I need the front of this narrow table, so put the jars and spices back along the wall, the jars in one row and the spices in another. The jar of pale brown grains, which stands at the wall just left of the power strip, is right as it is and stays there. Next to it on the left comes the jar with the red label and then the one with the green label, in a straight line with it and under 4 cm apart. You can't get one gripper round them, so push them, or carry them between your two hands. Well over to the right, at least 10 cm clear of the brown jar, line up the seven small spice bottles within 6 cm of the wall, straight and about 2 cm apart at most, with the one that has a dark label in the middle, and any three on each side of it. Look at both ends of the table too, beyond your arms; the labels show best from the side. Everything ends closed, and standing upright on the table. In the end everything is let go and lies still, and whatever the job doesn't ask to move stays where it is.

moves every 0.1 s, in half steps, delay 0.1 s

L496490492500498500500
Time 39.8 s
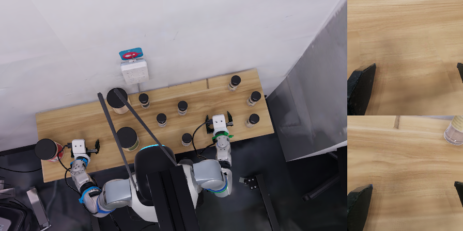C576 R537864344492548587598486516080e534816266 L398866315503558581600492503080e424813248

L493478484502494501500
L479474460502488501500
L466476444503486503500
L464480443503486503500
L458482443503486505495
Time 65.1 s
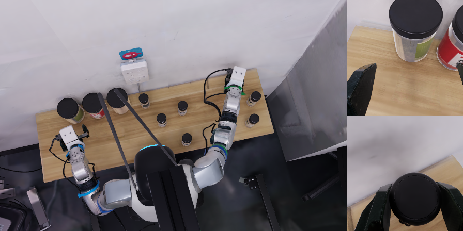C576 R554848383516562576597502478040e534804306 L390835321466557575591499541079e424814250

R500518500
R497512500
R498506499
hold
hold
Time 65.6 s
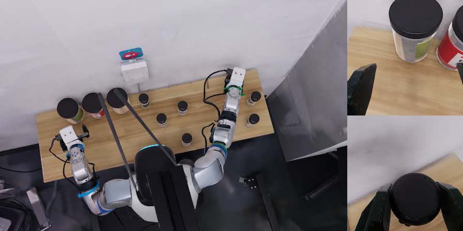C576 R555850383516562576597502478040e534804307 L390835321466557575591499541079e424814250

hold
hold
hold
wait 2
R498502499498498499514
R498502499498498499506
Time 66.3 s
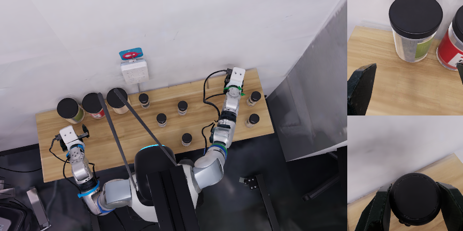C576 R554850383516562576598501479045e534804307 L390835321466557575591499541079e424814250

hold
hold
hold
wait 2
R499490489
R496478479
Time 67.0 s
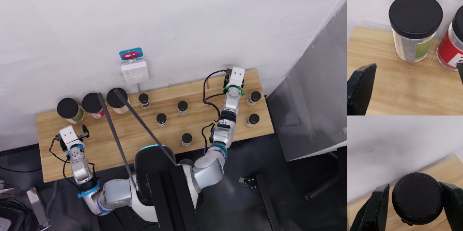C576 R555849382516563576598499480046e534806304 L390835321466557575591499541079e424814250

R492458462502502501500
R487448453502504504500
R496456438502510504500
R508470429502516504500
R512484438502516504500
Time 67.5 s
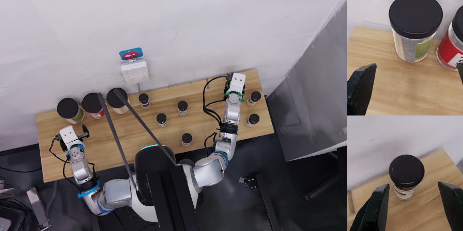C576 R554842370520563575597499475046e536811294 L390835321466557575591499541079e424814250

R519486438503516503509
R524490429502518501509
R527492419502520501505
R519492441502516501500
R522492441502516501507
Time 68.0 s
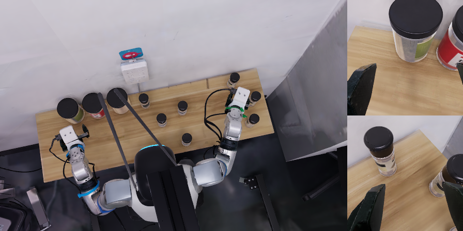C576 R558840356528562573593499464054e534816282 L390835321466557575591499541079e424814250

R524496429500518503507
R528498415500522503500
R522494438502516501500
R521496442500516500500
R522502438500516500500
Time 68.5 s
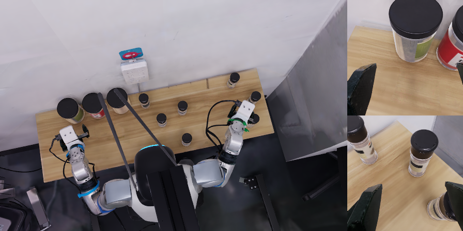C576 R562838343536562570589500454061e531818273 L390835321466557575591499541079e424814250

R520506434499516502500
R518502445500514500500
R517500457500512500500
R513502464500508500500
R512504469500508500500
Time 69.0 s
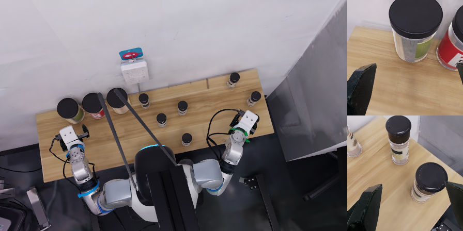C576 R565839333542562566585500447061e528818266 L390835321466557575591499541079e424814250

R510506472500508500500
R510508472499506502500
R511508473497506500500
R510508472497506500500
R510508472499508502500
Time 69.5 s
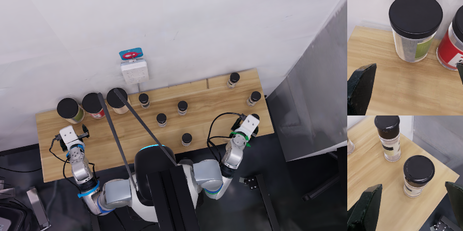C576 R566839330543562566583501444061e527817263 L390835321466557575591499541079e424814250

R509506476500506500500
R508506481
R507504485
R503506487
R503506487
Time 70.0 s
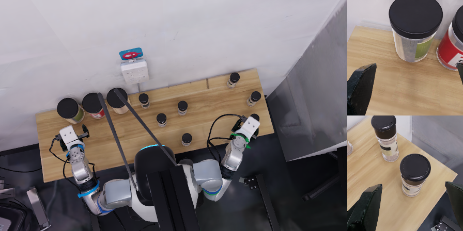C576 R566839329544561566582502443061e527817262 L390835321466557575591499541079e424814250

R504506485
R503504490
R502502494
hold
hold
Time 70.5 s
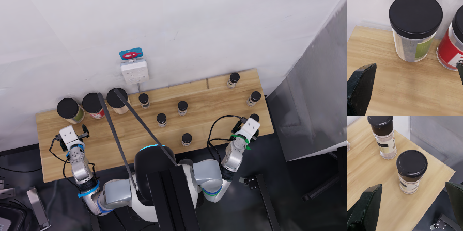C576 R567840327545562565582501442061e527817262 L390835321466557575591499541079e424814250

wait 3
R508510512
R517520524
R528538535
R530542542
R523534529
R518528522497500500494
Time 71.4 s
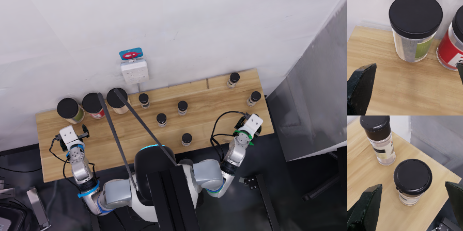C576 R572847334545562564581502442060e530817266 L390835321466557575591499541079e424814250

R517524524497500500494
R512516520
R508514512
R507508511
R506504512500498497460
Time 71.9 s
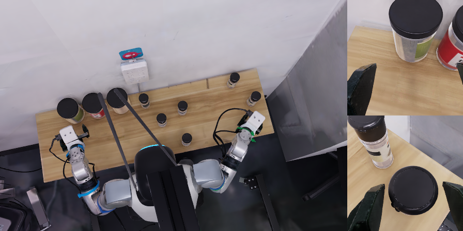C576 R574850336545563564581502442048e531817269 L390835321466557575591499541079e424814250

R502502510500498497460
R501500506500498497460
R501500506498498499461
R501500506500498500461
R499500504500500500461
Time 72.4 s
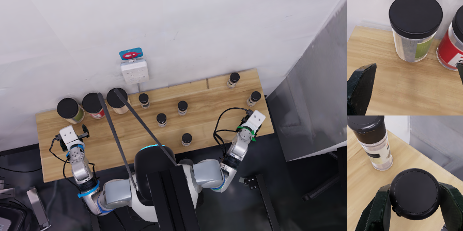C576 R574850337545563564581501442040e532817270 L390835321466557575591499541079e424814250

R499478504
R499456502
R500458503
R503470505
R502486504
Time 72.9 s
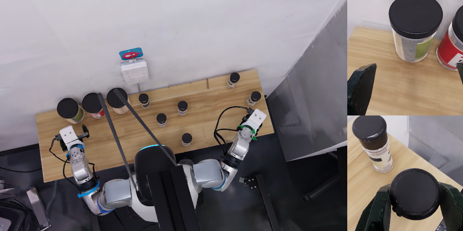C576 R574846337545564563581500442040e532817271 L390835321466557575591499541079e424814250

R503490503
R505490504
R505490504
R502492504
R502494504
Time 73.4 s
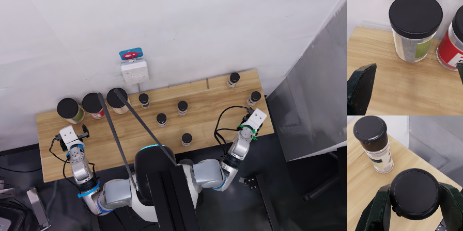C576 R574845337545563563581500442040e533817271 L390835321466557575591499541079e424814250

R500496503
hold
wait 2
R489500514500494500490
R476500527500488500490
R458504546498480499490
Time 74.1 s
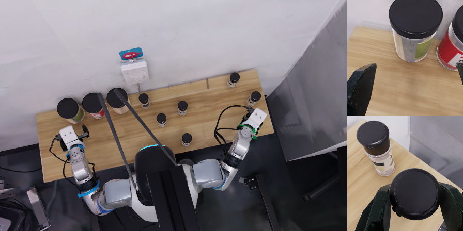C576 R572844341543562566584501445040e533817273 L390835321466557575591499541079e424814250

R446510554497474500490
R439510559497472500490
R439508559497472500490
R437508559497472500490
R438508558497472500490
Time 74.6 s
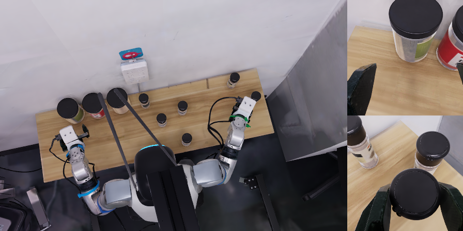C576 R559844354528562573593502463040e534817279 L390835321466557575591499541079e424814250

R458510536497482497490
R459510539497482497490
R453508549498478499490
R440506562499472502490
R460508540497480500490
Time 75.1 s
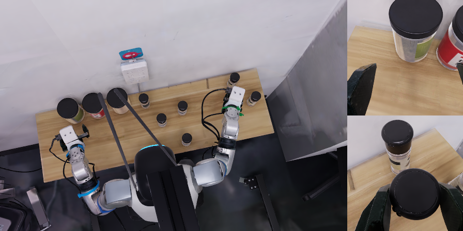C576 R549844365516562577598502478040e534815287 L390835321466557575591499541079e424814250

R464512538497484497490
R465512544498484499490
R461508551500484500490
R469508542498486499490
R476512532498492499490
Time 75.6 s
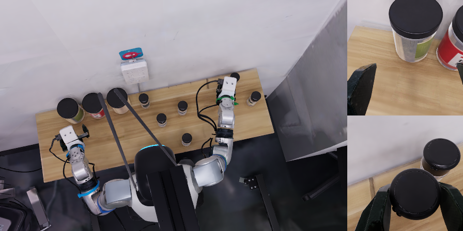C576 R543846373508563578599502488040e533813294 L390835321466557575591499541079e424814250

R485512529
R487508526
R487506523
R489504520
R491508514
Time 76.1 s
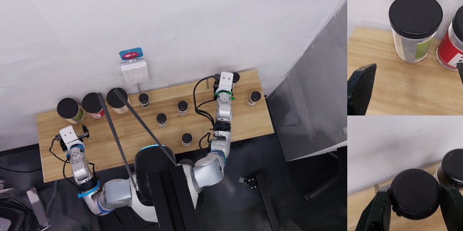C576 R541848378508563577599502489040e532811298 L390835321466557575591499541079e424814250

R495510509
R495512506
R494506508
R492502507
R492502504
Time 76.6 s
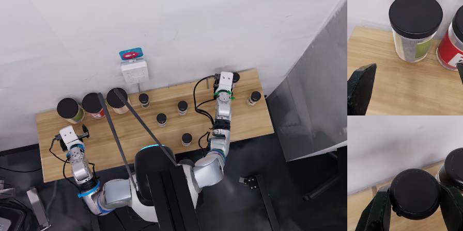C576 R542850379508562578599502488040e531811300 L390835321466557575591499541079e424814250

R492502504
R490502502
R492502501
R492502501
R494502501
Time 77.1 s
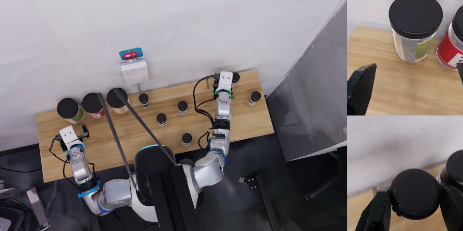C576 R542850379508562578599501489040e531811300 L390835321466557575591499541079e424814250

R494502501
hold
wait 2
R498500499500500500514
R500500500500500500506
hold
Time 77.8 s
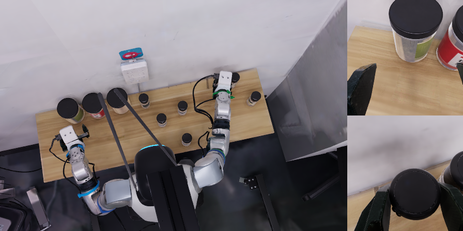C576 R541850379507563578599501490048e531811300 L390835321466557575591499541079e424814250

hold
hold
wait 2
R499488489
R496476479
R495458462
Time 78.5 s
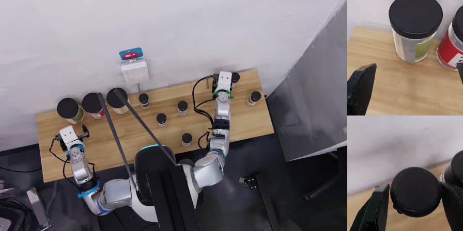C576 R541848377508562578600500490046e532812297 L390835321466557575591499541079e424814250

R492450452499502502500
R516458446499512502500
R541470446500520503500
R541486459500518503500
R549492462500518503511
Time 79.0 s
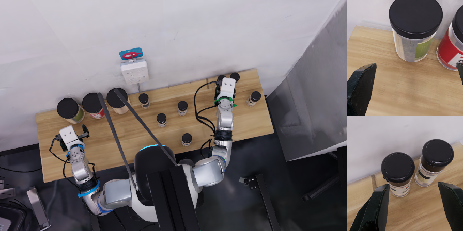C576 R545841367514562577598500482046e533814290 L390835321466557575591499541079e424814250

R558498460499520502511
R572502453499524502507
R555500464500518500500
R555500464500518500506
R556502466500518500506
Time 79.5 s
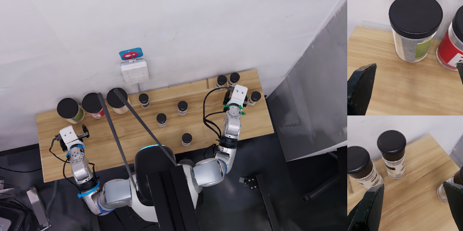C576 R556840360524562575595500470059e535815285 L390835321466557575591499541079e424814250

R557504464499518502500
R551502469500516500500
R541500474500514500500
R529502480500510500500
R525500482500508500500
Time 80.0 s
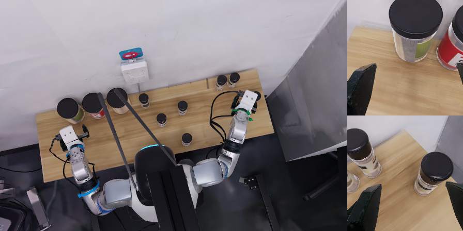C576 R565841355531563571591500459062e536815283 L390835321466557575591499541079e424814250

R524502483500506500500
R524502483500506500500
R523502485500506500500
R522504482500508500500
R522504482497508500500
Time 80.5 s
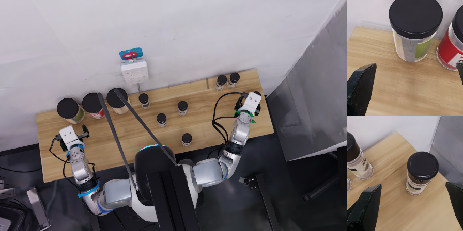C576 R569840353534562571590501456062e537815282 L390835321466557575591499541079e424814250

R520504485497506500500
R513506487
R509506489
R508506491
R509506489
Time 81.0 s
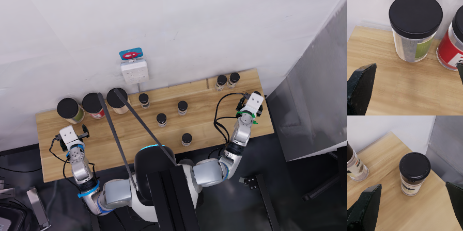C576 R570840352535562570589500455062e537815281 L390835321466557575591499541079e424814250

R509506489
R506504492
R503502497
R501502498
hold
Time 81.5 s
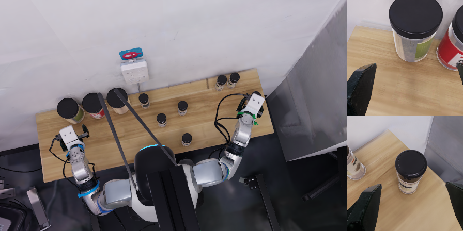C576 R571841351535563569589500454062e538815282 L390835321466557575591499541079e424814250

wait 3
R506510512
R512518523
R519530541
R519534549
R515528535
R511524527500500497493
